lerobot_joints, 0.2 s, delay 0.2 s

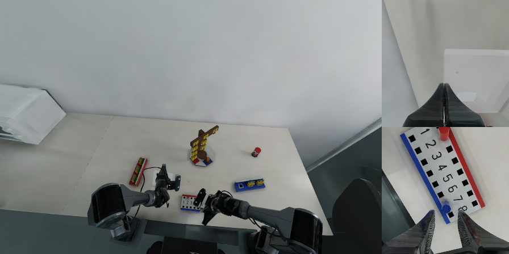R joints 64 88 -35 -2 32 2, 119 -71 64, 11 19 -98, 90 -45 1, 32. L joints -51 95 -24 84 43 -43, 264 188 87, 73 19 -66, -68 6 -73, 2. Camera -56 18 917, 63 4 -78, 10 -100 2
{"right_j1.pos": 64.0, "right_j2.pos": 87.6, "right_j3.pos": -34.8, "right_j4.pos": -1.7, "right_j5.pos": 31.7, "right_j6.pos": 2.3, "right_grip.pos": 32, "left_j1.pos": -50.9, "left_j2.pos": 95.4, "left_j3.pos": -24.0, "left_j4.pos": 84.0, "left_j5.pos": 43.2, "left_j6.pos": -43.1, "left_grip.pos": 2}

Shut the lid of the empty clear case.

{"right_j1.pos": 64.0, "right_j2.pos": 87.6, "right_j3.pos": -34.8, "right_j4.pos": -1.7, "right_j5.pos": 31.7, "right_j6.pos": 2.3, "right_grip.pos": 32, "left_j1.pos": -61.3, "left_j2.pos": 98.5, "left_j3.pos": -18.2, "left_j4.pos": 90.0, "left_j5.pos": 55.1, "left_j6.pos": -63.7, "left_grip.pos": 0}
